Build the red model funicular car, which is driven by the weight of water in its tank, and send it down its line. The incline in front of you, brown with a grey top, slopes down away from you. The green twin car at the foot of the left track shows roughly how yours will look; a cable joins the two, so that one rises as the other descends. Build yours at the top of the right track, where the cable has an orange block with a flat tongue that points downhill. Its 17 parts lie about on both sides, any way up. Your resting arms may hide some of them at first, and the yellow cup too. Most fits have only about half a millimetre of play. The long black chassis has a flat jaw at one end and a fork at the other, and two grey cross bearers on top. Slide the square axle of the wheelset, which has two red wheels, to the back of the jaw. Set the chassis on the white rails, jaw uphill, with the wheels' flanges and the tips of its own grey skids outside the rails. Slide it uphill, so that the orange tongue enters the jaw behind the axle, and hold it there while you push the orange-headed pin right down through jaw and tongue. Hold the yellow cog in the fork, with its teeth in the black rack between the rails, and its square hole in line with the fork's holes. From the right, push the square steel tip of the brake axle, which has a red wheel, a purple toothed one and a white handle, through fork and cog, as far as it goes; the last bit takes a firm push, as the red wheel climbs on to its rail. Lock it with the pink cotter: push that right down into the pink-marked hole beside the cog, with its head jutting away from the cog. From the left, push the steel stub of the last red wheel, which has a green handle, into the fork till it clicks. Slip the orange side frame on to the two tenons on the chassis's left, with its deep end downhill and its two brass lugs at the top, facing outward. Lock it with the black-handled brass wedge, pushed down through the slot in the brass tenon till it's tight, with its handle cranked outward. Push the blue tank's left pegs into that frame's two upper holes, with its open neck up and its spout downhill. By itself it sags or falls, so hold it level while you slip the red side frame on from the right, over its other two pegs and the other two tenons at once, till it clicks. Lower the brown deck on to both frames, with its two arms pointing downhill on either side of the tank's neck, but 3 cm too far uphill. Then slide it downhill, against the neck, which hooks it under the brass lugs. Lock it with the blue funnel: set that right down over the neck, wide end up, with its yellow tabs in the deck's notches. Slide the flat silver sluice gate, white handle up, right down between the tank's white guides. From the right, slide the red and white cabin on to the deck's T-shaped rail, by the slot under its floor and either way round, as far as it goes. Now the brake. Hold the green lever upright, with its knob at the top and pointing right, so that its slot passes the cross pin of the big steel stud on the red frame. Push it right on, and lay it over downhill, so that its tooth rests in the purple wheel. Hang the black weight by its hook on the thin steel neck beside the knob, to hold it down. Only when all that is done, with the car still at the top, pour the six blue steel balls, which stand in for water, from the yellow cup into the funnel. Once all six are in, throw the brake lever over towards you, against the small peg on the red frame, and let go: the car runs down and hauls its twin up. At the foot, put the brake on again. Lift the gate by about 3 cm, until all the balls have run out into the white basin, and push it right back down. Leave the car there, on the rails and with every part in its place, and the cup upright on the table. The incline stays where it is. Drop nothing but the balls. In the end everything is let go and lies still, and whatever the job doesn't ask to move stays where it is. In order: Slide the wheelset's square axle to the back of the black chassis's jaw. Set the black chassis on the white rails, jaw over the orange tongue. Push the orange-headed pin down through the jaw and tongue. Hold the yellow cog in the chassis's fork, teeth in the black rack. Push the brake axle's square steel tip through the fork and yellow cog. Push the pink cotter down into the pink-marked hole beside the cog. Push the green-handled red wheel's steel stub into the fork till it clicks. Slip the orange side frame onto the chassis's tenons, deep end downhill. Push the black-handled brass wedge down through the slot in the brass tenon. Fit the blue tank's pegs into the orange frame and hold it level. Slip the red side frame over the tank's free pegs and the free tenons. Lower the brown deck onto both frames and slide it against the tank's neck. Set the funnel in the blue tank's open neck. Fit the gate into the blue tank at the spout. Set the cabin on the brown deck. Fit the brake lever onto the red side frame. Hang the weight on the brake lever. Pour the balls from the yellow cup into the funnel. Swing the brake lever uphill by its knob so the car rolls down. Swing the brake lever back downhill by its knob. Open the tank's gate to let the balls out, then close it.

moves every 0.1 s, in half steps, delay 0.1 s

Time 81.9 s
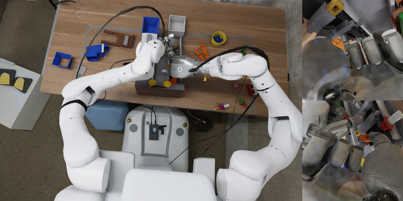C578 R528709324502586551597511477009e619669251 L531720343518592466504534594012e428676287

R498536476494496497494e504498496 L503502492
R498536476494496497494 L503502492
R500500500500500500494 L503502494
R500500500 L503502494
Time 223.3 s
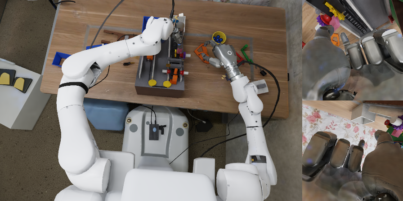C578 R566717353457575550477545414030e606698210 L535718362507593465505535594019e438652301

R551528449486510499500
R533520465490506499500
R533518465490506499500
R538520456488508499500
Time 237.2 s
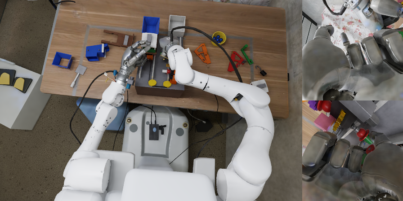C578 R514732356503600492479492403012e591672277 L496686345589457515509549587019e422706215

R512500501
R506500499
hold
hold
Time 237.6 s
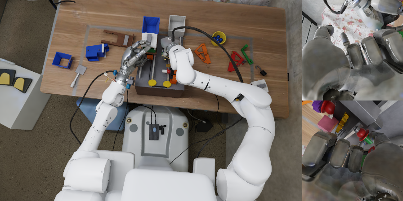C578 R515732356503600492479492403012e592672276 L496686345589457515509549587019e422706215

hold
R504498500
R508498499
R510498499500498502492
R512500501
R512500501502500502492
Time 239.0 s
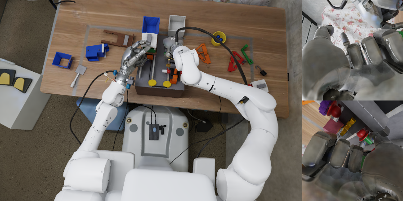C578 R518731356501600493481493402012e596672274 L496686345589457515509549587019e422706215

R521508506
R521508506
R521506506
R521506506
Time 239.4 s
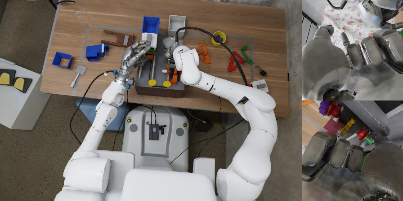C578 R518731356501600493480493402012e596673273 L496686345589457515509549587019e422706215

R521506506
R521508506
R521508506
R521506506
R521506506
R521508506
R521508506
R521506506
R516506504
R510504503500502498492
R508504503
R504502502500500500492
R504502502
R504502502
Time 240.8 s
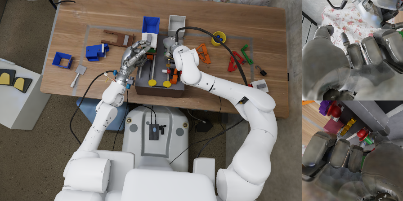C578 R518731356501600493481493402012e596673273 L496686345589457515509549587019e422706215

R504502502
R504502502
R504502502
R504502502
R504502502
R504502502
R504502502
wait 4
R502502500500502500517
R502502500500502500517
R502500500500502500514
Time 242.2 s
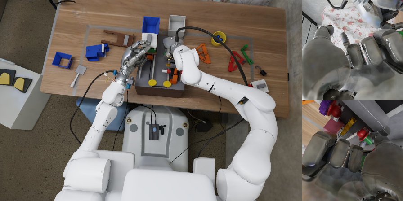C578 R519732356501600493480493402016e596673273 L496686345589457515509549587019e422706215

R493498495
R491498495
R491500495
R491500495
R491498495
R491498495
R491500495
R491500495
R491498495
R491498495
R491500495
R491500495
R491498495
R491498495
R491500495
R491500495
R491498495
R487470495
R484442496
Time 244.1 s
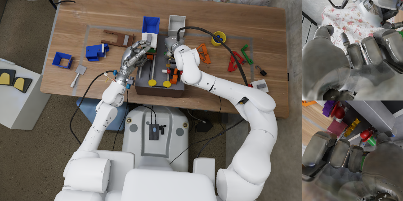C578 R520731356501600493479493403023e597673273 L496686345589457515509549587019e422706215

R508422497
R532414497
R554432497504500504500
R554446497507504505500
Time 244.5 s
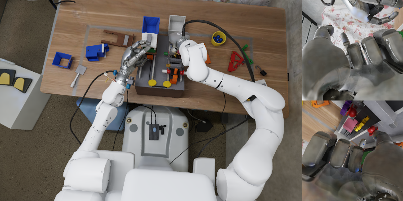C578 R526719356501600492478492403023e601667273 L496686345589457515509549587019e422706215

R554460495507506505500
R526474494e529482483
R530488497507506505500e530492475
R546496496509510509500
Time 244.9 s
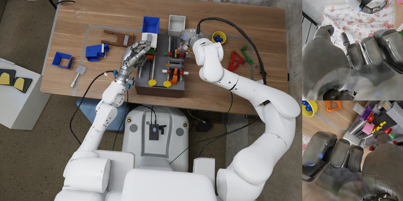C578 R537713356498600496473495404023e610664267 L496686345589457515509549587019e422706215

R564500496509516511500
R533500493505508508500
R532506495507510507500
R544510498511514511500
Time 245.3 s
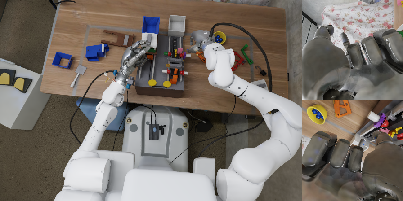C578 R548714356493600501464499407023e616665259 L496686345589457515509549587019e422706215

R554516497509518511500
R552522495509518511500
R552524499511520513500
R546526496509518511500
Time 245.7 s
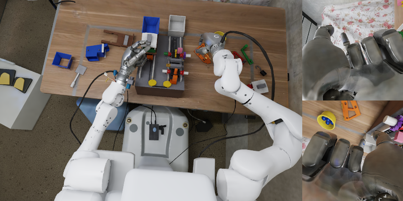C578 R560717357487599510452503412023e620669249 L496686345589457515509549587019e422706215

R544528496509518513500e497544448
R548532499511520515500e493552442
R540532498507518513500
R540538498507520513500
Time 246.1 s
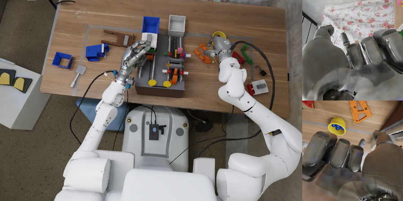C578 R571723358482596520440505420023e620677239 L496686345589457515509549587019e422706215

R543536504513522515500
R534536499509518511500
R530544497507518511500
R533548505511522515500
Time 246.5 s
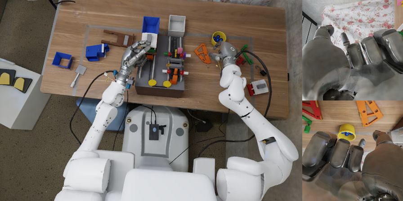C578 R580730358478593529429505430023e616685231 L496686345589457515509549587019e422706215

R524544502509518513500
R506554499507516511500
R493558509509516511500
R486566505507514511500
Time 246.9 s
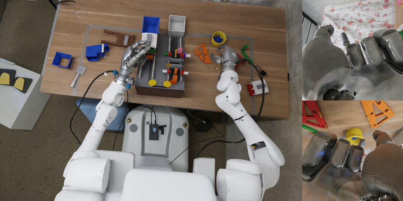C578 R586739360476589539420505441023e610694226 L496686345589457515509549587019e422706215

R476550502503508506500
R466534503
R462520506
R466514505
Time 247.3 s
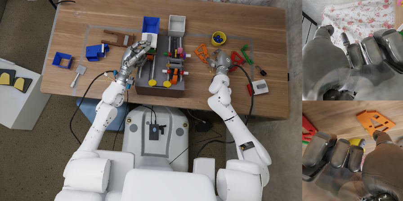C578 R583749360476588542416503446023e602700225 L496686345589457515509549587019e422706215

R471508507504498504500
R472506507
R476506504
R476506502
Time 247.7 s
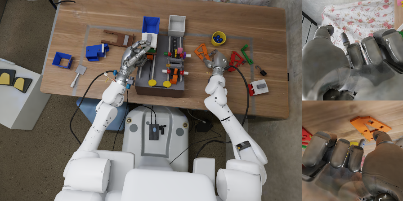C578 R580752360476587543416503446023e599702225 L496686345589457515509549587019e422706215

R476504504
R476504506
R480498506
R484494503
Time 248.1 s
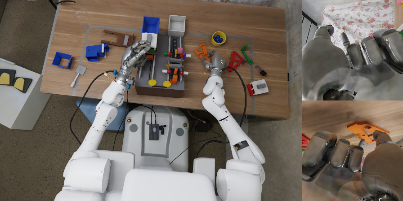C578 R578755360475587542416503445023e598703226 L496686345589457515509549587019e422706215

R486490505
R488490505
R488492505
R486492505
R486492505
R486490505
R488490505
R488490505
R488492503
R488492503
R490492503
R490494503
R490494503
R492494503
R492494503
R492494503
R492494503
R492494503
R492496503
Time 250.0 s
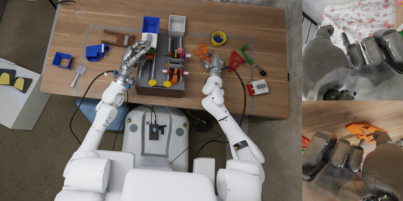C578 R577754361475587543416503445023e598703226 L496686345589457515509549587019e422706215

R496496502
R496498500
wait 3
R495512509500502500500
R491522515
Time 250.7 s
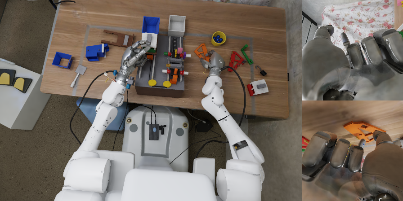C578 R576754361475587543416503445023e597703226 L496686345589457515509549587019e422706215

R491522513
R495518511500500498500
R497514510
R495516509
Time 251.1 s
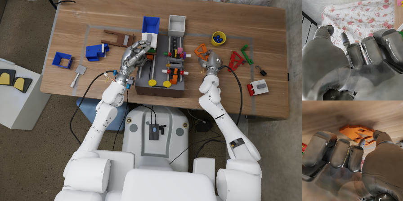C578 R574758363475587543416503446023e594704228 L496686345589457515509549587019e422706215

R497514508502502498500
R497512508
R496512504
R498508504
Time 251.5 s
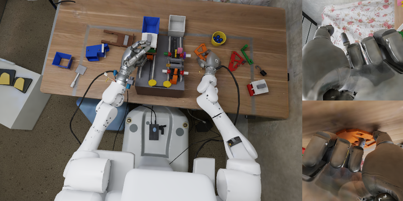C578 R573760365476586544416505446023e592705230 L496686345589457515509549587019e422706215

R498510502
R498512502
R500510500
R500510496
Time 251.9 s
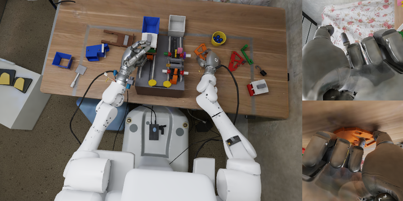C578 R573760366477586545416505446023e591705231 L496686345589457515509549587019e422706215

R500510496
R500510496
R500510496
R499510494
R499510494
R499510494
R499510494
R500510496
R500510496
R500510496
R500510496
R500510496498500500476
R500508496498500500476
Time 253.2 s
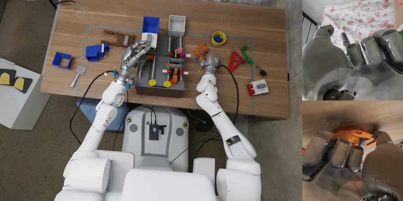C578 R573760367477586545416505446018e591705231 L496686345589457515509549587019e422706215

R506508495496500500491
R506510495496500500491
R505508493498500500491
R505494493
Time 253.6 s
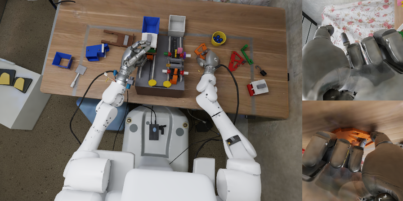C578 R572760367476586545416505446013e592705231 L496686345589457515509549587019e422706215

R505480493
R504466498
R502456504
R503464508
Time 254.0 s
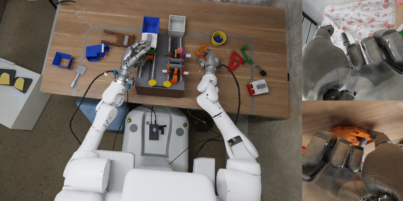C578 R573758365476587543416503446012e593705231 L496686345589457515509549587019e422706215

R505476508502500500492
R507488505
R505488506
R505488508
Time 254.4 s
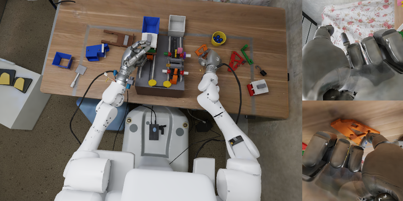C578 R573755365476587543416503446000e594704231 L496686345589457515509549587019e422706215

R505488508
R505488506
R505488506
R505488506
R505488506
R505490506
R505490506
R503492506
R502492504
R502492504
R502492504
R502492504
R502492504
R504494504
R504496504
hold
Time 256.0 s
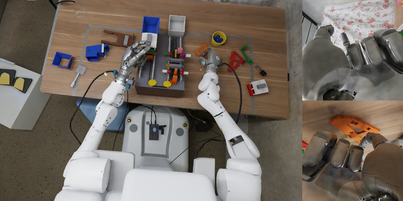C578 R573754366476587543416503446000e594704231 L496686345589457515509549587019e422706215

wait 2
R499498494506506503515
R501498488513512505515
R497506484509510507512
R496508482509510507511
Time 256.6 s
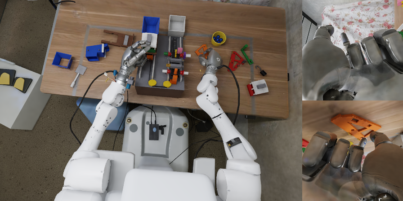C578 R573753365476584549413505450012e591706228 L496686345589457515509549587019e422706215

R501500486513512507510
R497504484509510507506
R499508488502504504500
R500504496
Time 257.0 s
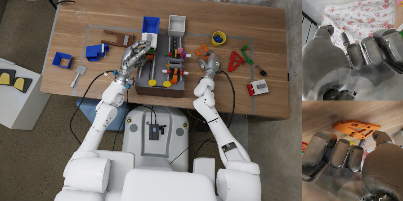C578 R573753363477579556410505456022e587709224 L496686345589457515509549587019e422706215

hold
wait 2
R497514506
R493524513
R493524511
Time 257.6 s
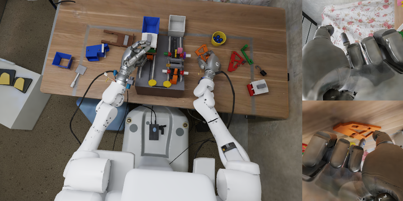C578 R573755363477579556410505456022e586709224 L496686345589457515509549587019e422706215

R491520511502498500500
R491518511
R491518507
R491516507
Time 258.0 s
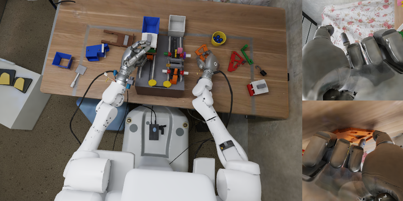C578 R573758365477579557410505456022e584709226 L496686345589457515509549587019e422706215

R493512507
R492510505
R494510505
R492512503
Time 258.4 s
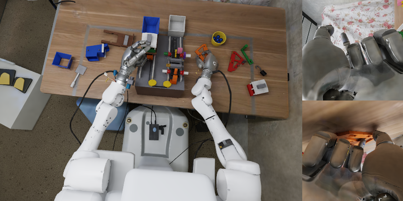C578 R572759367477578558410506456022e583709227 L496686345589457515509549587019e422706215

R492514501
R492514497
R493514495
R493514495
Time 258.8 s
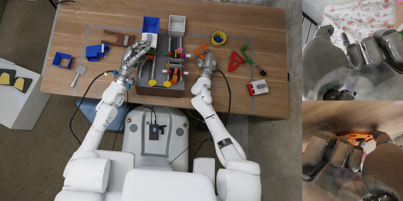C578 R572759368477578558410506456022e583709228 L496686345589457515509549587019e422706215

R493514495
R493514495
R493514493
R493514493
R493512493
R493512493
R493512493
R493512493
R493512493
R493512495
R493512495498500502477
R495512494498500502477
R501510494498500500491
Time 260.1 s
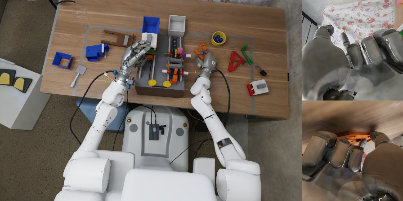C578 R571760368476578558410506456013e582709228 L496686345589457515509549587020e422706215

R501510494498500500491
R501510494498500500491
R501496494
R501480494
R502466496
R502456502
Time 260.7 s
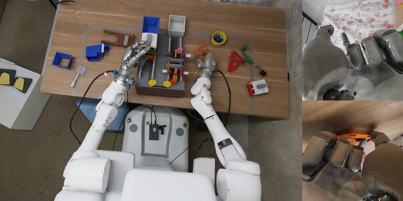C578 R571758367476579557410505456012e583709227 L496686345589457515509549587020e422706215

R502470504502500500492
R504482504
R504490504
R506490503
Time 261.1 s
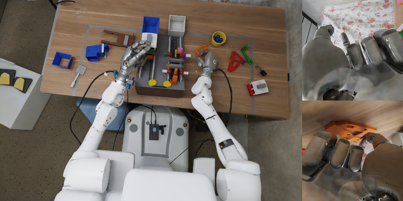C578 R570755367475579557411504455000e585709226 L496686345589457515509549587020e422706215

R506492503
R504492504
R504490504
R504490504
R504492504
R504492504
R504492504
R504492504
R504492504
R510476479502500504500
R514462455503500508500
R516458438501500510500
R508476457499500506500
R499468464500500516500
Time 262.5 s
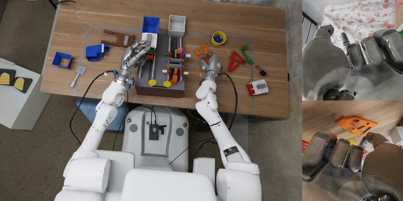C578 R573748359472577558410501455000e588708219 L496686345589457515509549587020e422706215

R486454459500498526500
R493454465502500522500
R493454465502500524500
R484448461501498532500
